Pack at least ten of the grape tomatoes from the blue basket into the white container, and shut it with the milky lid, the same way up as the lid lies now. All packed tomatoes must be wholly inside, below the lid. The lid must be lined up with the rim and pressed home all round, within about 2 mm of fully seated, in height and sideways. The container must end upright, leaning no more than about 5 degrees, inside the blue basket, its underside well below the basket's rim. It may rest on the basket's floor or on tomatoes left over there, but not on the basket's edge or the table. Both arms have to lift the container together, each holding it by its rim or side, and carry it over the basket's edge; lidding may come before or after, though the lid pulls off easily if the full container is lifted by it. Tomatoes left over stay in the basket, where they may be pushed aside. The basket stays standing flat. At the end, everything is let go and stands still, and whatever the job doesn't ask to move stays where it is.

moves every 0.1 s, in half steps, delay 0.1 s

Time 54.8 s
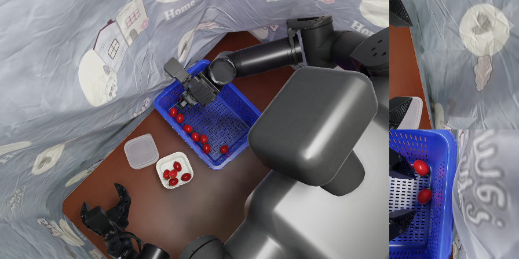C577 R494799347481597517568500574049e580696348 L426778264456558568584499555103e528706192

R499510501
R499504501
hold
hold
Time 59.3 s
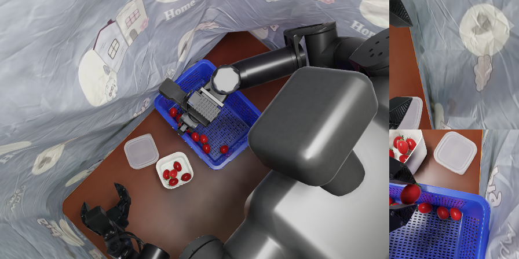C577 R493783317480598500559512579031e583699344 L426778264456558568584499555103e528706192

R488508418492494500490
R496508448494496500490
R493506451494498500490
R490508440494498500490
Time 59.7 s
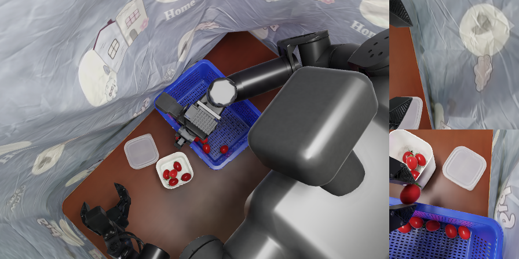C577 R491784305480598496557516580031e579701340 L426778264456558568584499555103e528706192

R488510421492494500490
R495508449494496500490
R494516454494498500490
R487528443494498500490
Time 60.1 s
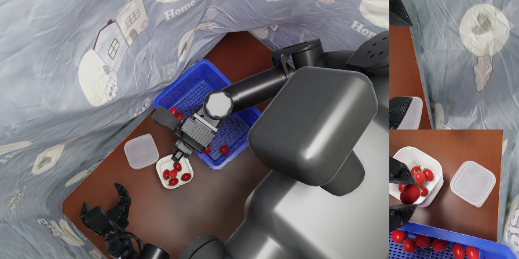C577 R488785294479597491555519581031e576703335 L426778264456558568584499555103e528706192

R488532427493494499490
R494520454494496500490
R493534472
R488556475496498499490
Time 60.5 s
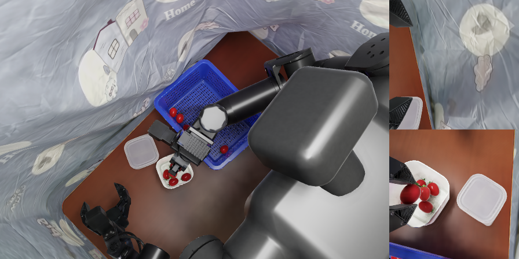C577 R486791284479597487553522582031e571704329 L426778264456558568584499555103e528706192

R487566467494496497490
R486560482
R490556491
R494532497500502500514
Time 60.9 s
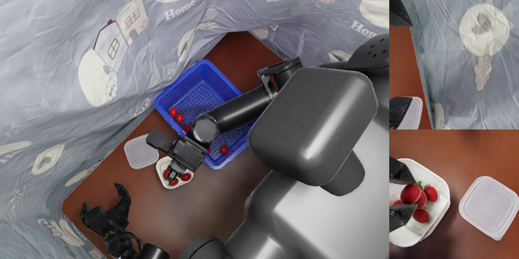C577 R483803279480597484551524582031e565704323 L426778264456558568584499555103e528706192

R497510500500502500511
R499500499500500500508
hold
hold
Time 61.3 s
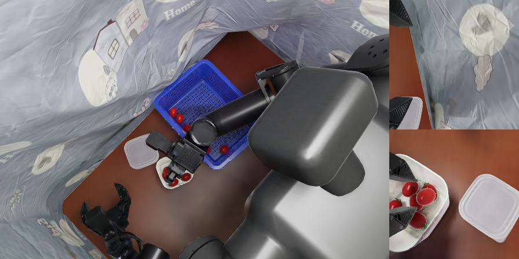C577 R483805278480597484552524582041e564704322 L426778264456558568584499555103e528706192

hold
hold
R503466503
R506432505500502500500
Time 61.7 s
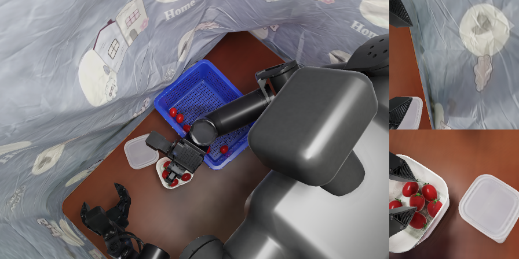C577 R483804279480597485552524582041e565704322 L426778264456558568584499555103e528706192

R521422525497514497500
R543430542497524492500
R549456553497526492500
R548476549497522494500e560500535
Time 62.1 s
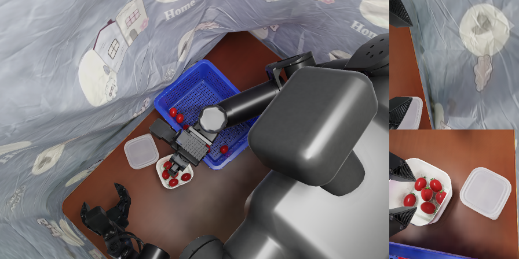C577 R488790285482597487561522576041e574705328 L426778264456558568584499555103e528706192

R549488547498520493500e552496532
R549492550498518493500
R549492550498520493500
R548494552498520493500
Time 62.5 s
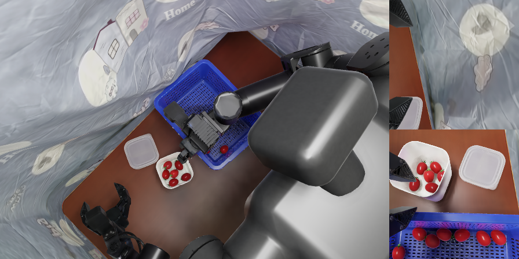C577 R497787295485598488572520566041e585704334 L426778264456558568584499555103e528706192

R549496547498518493505
R552498553498520493505
R549500550500520494500
R548518549500518494500
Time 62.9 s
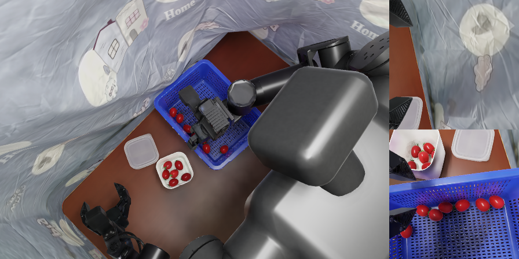C577 R507786305488599489582517555045e594703338 L426778264456558568584499555103e528706192

R543532539498518493500
R537534536500516494500
R522522520500510497500
R512524508
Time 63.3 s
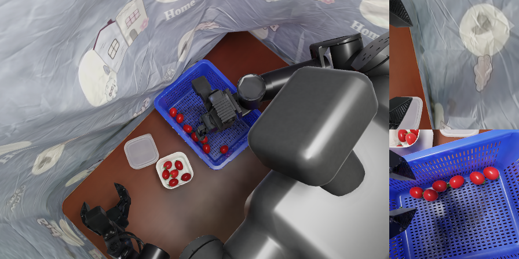C577 R514791313490599490588514546045e600702339 L426778264456558568584499555103e528706192

R503528500
R501528496
R500524494
R498518496
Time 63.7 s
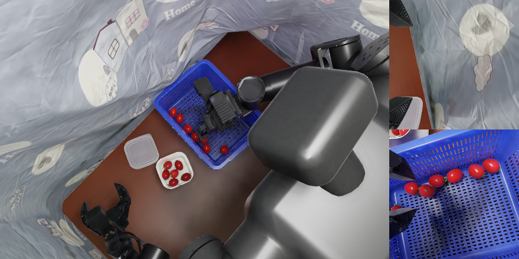C577 R514796314490599490588513545045e600703338 L426778264456558568584499555103e528706192

R499514499
R499514499
R499514499
R499514499
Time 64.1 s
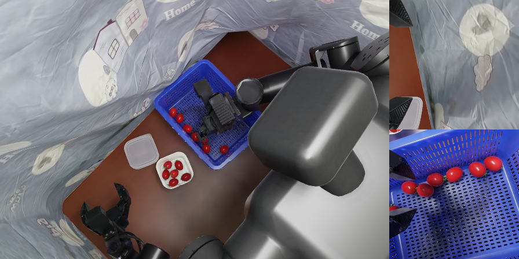C577 R514799313490599490588513545045e599703337 L426778264456558568584499555103e528706192

R499508499
hold
hold
hold
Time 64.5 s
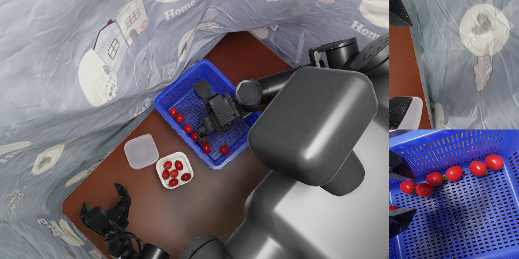C577 R514800313490599490588513545045e598703336 L426778264456558568584499555103e528706192

hold
R496524496
R494544492
R498544490
R501534496
R501528499
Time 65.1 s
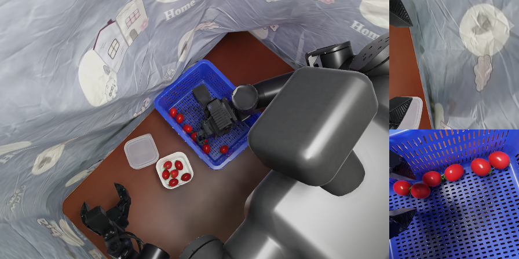C577 R513807312490599490588514545045e595705334 L426778264456558568584499555103e528706192

R503524500
R501520499
R501516501
R500510500
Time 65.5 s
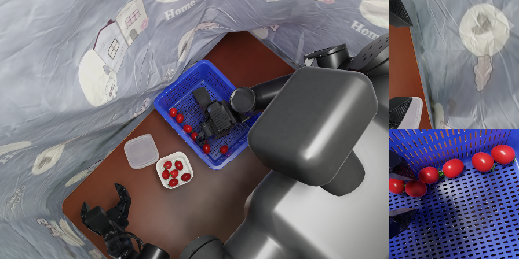C577 R513812312490599490588514545045e593705333 L426778264456558568584499555103e528706192

R503510503
R504512501
R504514501
R503510500
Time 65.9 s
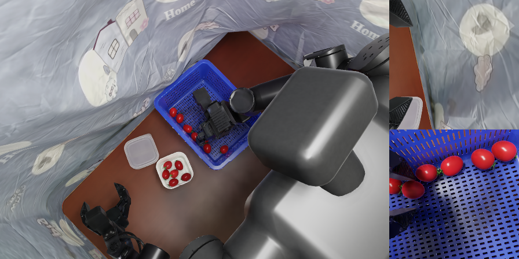C577 R514814312490599490588514545045e593705333 L426778264456558568584499555103e528706192

R503504500499500499474
R500502500500500500474
R500500500500500500480
R500500500500500500492
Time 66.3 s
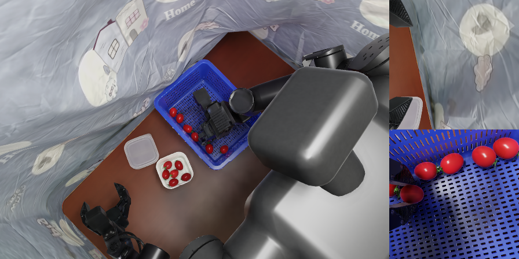C577 R514815312490599490588513545028e592706333 L426778264456558568584499555103e528706192

R501500499500500500492
R501500499500500500492
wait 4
R503462503500498500490
R503422503501494501490
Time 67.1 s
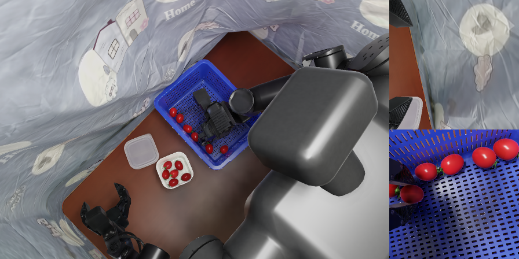C577 R514814312490599490588513545028e593705333 L426778264456558568584499555103e528706192

R496394504503482508490
R497386500502472513490
R481392485503470514490
R459400471506470514490e498494511
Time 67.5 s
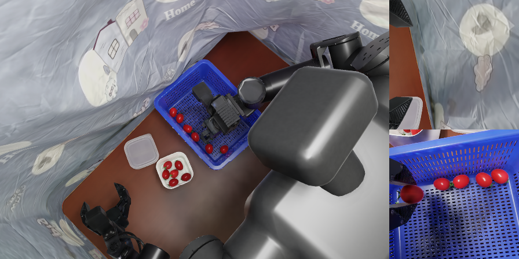C577 R515794311487599490580516558028e600702339 L426778264456558568584499555103e528706192

R447440452505472513490e474508490
R442474447505478513490
R448492444505480510490
R466494463500486506490
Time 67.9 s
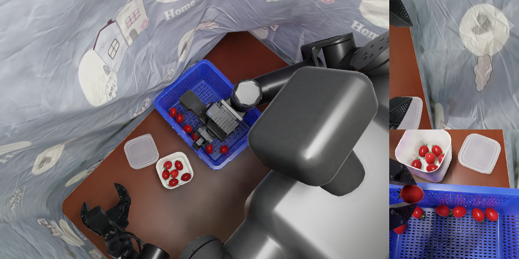C577 R506784302481598491567520572028e595702339 L426778264456558568584499555103e528706192

R464502465502486507490
R456510460505484507490
R449510440505480507490
R462506465503486506490
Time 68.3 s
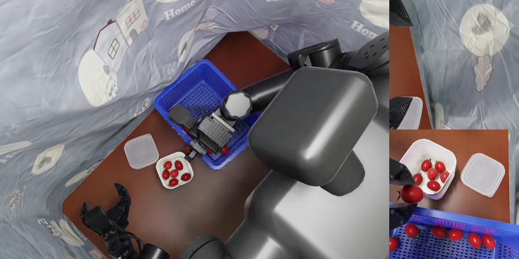C577 R498785293478597491557521579028e587704335 L426778264456558568584499555103e528706192

R465516468503486506490
R458532469506484508490
R453536454506480508490
R470524473504486504490
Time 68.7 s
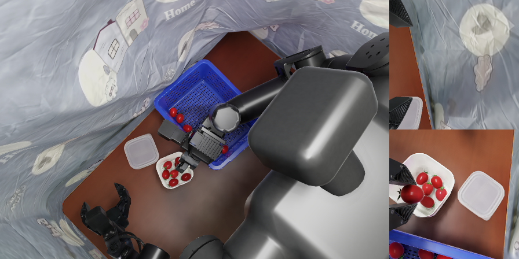C577 R490790285474596491547521586028e579705331 L426778264456558568584499555103e528706192

R475534483503490503490
R473554491503488506490
R471564487506486505490
R481538497506492503490
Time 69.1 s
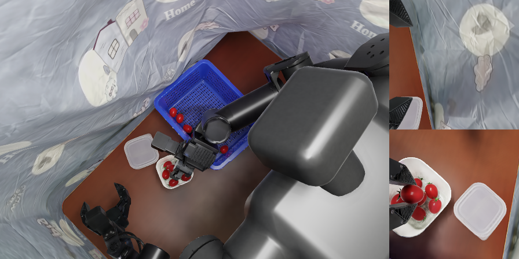C577 R485799281471595490538521590028e571705327 L426778264456558568584499555103e528706192

R486532495
R481544497
R489532498500500500514
R494508500500500500511
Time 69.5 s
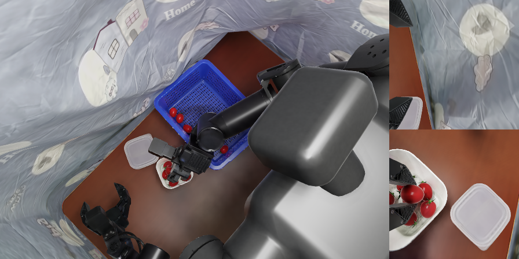C577 R482807280471595491536520591029e566704323 L426778264456558568584499555103e528706192

R494498503500500500509
R494498503
R496498502
R497498500
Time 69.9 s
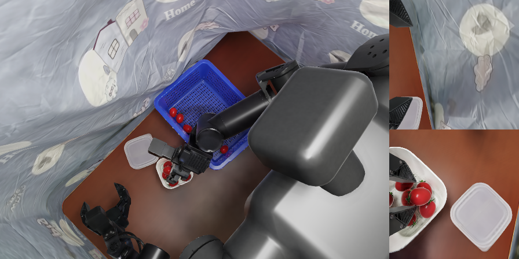C577 R482808280471595491536520591038e565704322 L426778264456558568584499555103e528706192

hold
R500460500500498500500
R504422501501494499500
R516408518506482500500
R531408528508470497500
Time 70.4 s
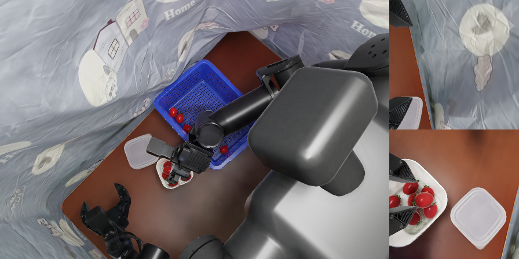C577 R483798280473596490532518593038e567703327 L426778264456558568584499555103e528706192

R542434543510470495506
R542456549508474497506
R550474549507476495500
R552482547507476495509
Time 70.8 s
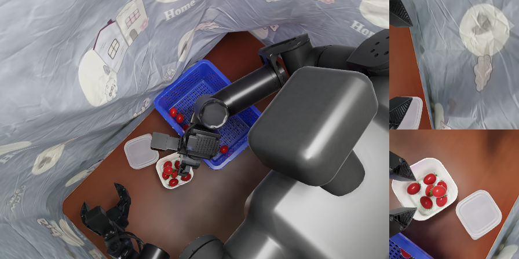C577 R492786286478597490513513598043e570699338 L426778264456558568584499555103e528706192

R556488548506476497508
R556492548506476497506
R558498550507476495508
R558500550505476494507
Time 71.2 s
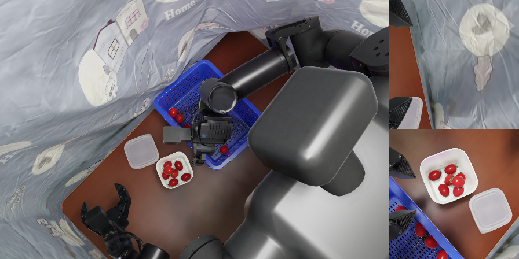C577 R503783295483598490495510599052e575695348 L426778264456558568584499555103e528706192

R558502550505476494505
R549522544504476496500
R543540536504476496500
R540542531504478496500
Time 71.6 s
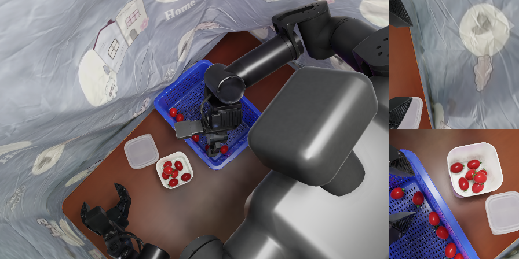C577 R513786303488599489478508597057e578690354 L426778264456558568584499555103e528706192

R525528520503488497500
R513528512
R504532504
R506532500
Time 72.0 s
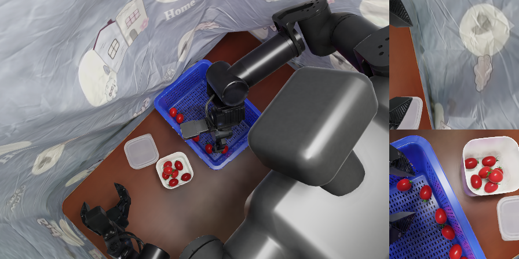C577 R517792307490599490471507595057e578689355 L426778264456558568584499555103e528706192

R506528497
R504524498
R504518498
R506516497
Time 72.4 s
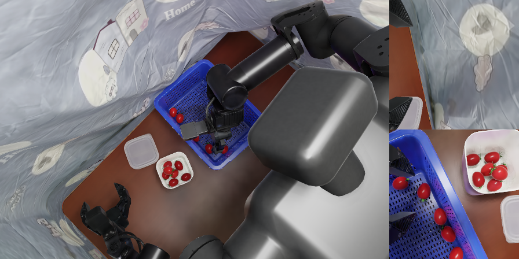C577 R517797307490599490471507595057e577690354 L426778264456558568584499555103e528706192

R506518497e501512487
R504518496e501512487
R504514496
R501508499
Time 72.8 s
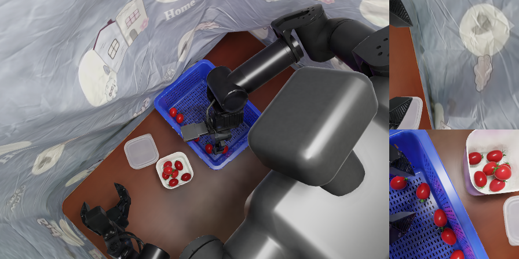C577 R517800307490599490471507595057e577692352 L426778264456558568584499555103e528706192

R503504500
R504504498
R504504498
R504502498
R504502498
hold
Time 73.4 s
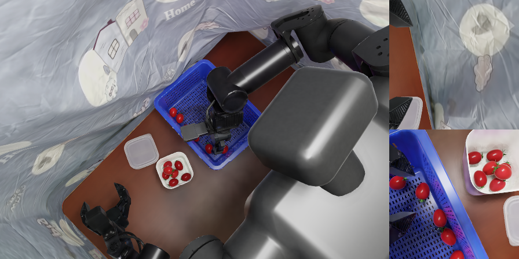C577 R517800306490599490471507595057e577692352 L426778264456558568584499555103e528706192

hold
hold
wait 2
R497524497503486500500
R497544494503474503500
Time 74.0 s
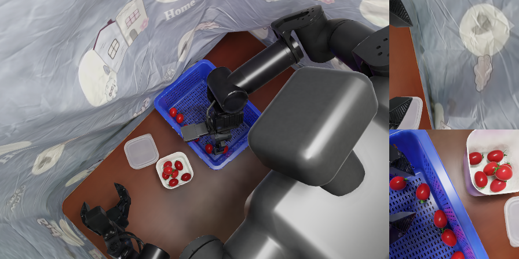C577 R518801306490599490469507595057e577692352 L426778264456558568584499555103e528706192

R495532493501480501500
R499526499501490499500
R493526499501492501500
R494526497501492501500
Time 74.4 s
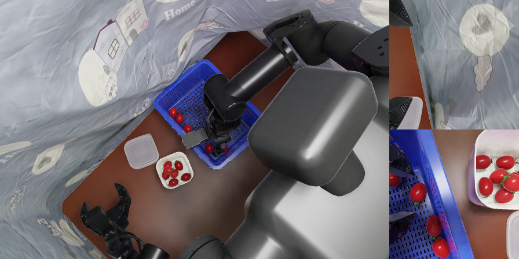C577 R517808305491599490458505591057e572692350 L426778264456558568584499555103e528706192

R497520497500494500500
R496514499500494500500
R496512502
R494512500
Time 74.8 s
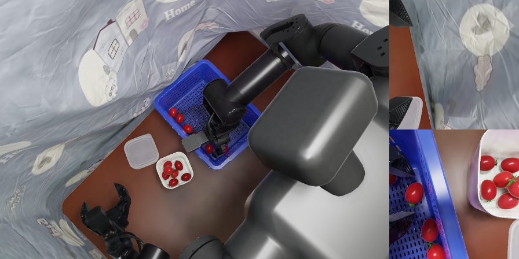C577 R517813305491599490454505589057e570693348 L426778264456558568584499555103e528706192

R496512499
R498514496
R498512496
R500506497500500500462
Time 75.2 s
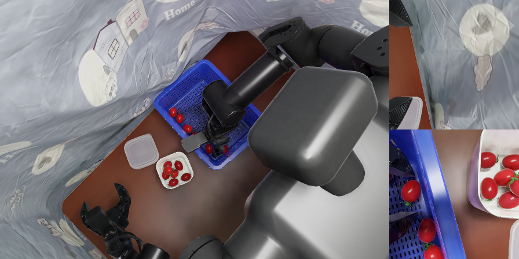C577 R516815305491599490454505589057e570694346 L426778264456558568584499555103e528706192

R500500497500500500462
R500500497500500500471
R499500499500500500486
R499500499500500500486
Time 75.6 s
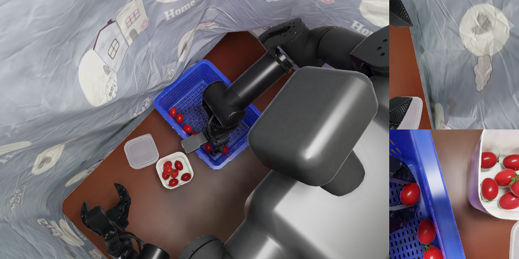C577 R516816305491599490454505589034e570694346 L426778264456558568584499555103e528706192

R499500499500500500486
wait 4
R501462501500504500490
R501426501497506500490
R493404507492518503490
R491400510490530505490
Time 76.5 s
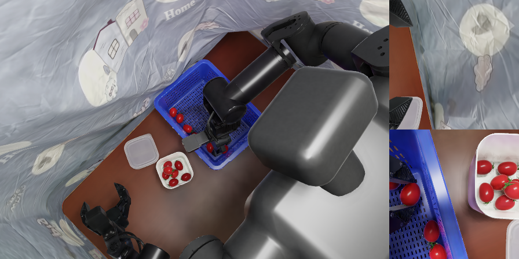C577 R518806304491599489458507590034e573692350 L426778264456558568584499555103e528706192

R485404502489534503490
R478406488487534502490
R459432476489532501490e519520482
R449460467489528501490e500530465
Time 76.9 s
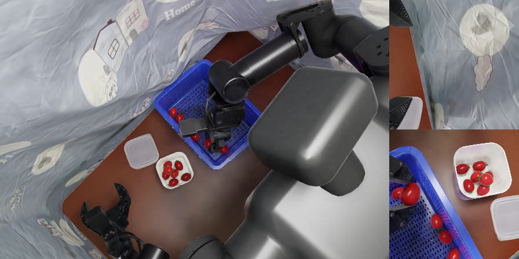C577 R514787303487598484480513597034e580691354 L426778264456558568584499555103e528706192

R454476458489522501490
R451490461492522500490
R444500457490526499490
R450504457490522499490
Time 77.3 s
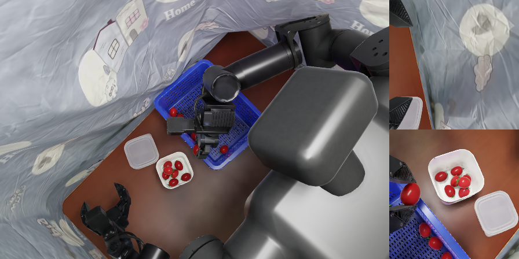C577 R504783295484597480497520598034e578696347 L426778264456558568584499555103e528706192

R450508460490522499490
R446512459489524498490
R451512461490522499490
R456524462490522499490
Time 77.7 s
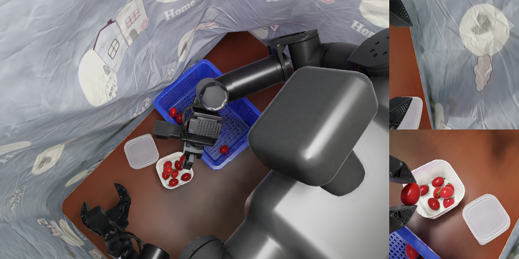C577 R493785287481595476513527595034e573699339 L426778264456558568584499555103e528706192

R456536462489524498490
R462534465490522496490
R473546476491518498490
R481562482491514498490
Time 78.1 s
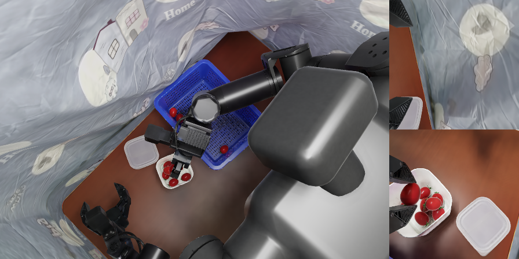C577 R485791280478594472528533590034e568702331 L426778264456558568584499555103e528706192

R491562486494512497490
R494554489499506499490
R500554492
R500532497500500500514
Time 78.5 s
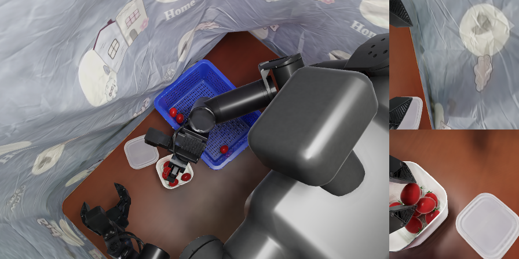C577 R482803277477593470534536587034e564703325 L426778264456558568584499555103e528706192

R497508503500500500511
R494498503500500500508
R494498503
R496498502
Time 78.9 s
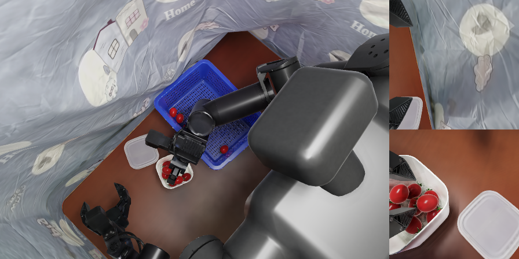C577 R483806277478593470535536587044e562703324 L426778264456558568584499555103e528706192

R497498503
hold
R500464506
R505430510503502500500
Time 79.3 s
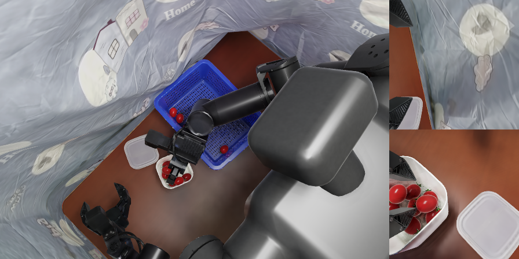C577 R482805277478593470535536587044e563703325 L426778264456558568584499555103e528706192

R521414519506508497500
R542414522507514493500e565508535
R556442527505514494500e568506532
R559468530507510495500
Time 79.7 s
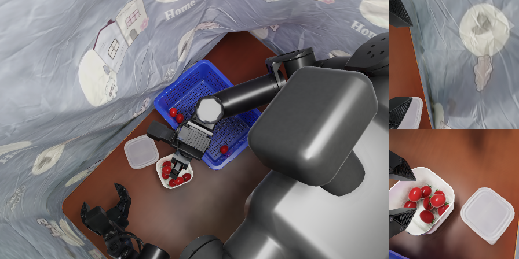C577 R488788282479595476542531586044e573704331 L426778264456558568584499555103e528706192

R564482528507510495500
R562484527507512495506
R569492528505512494506
R569494528505510494505
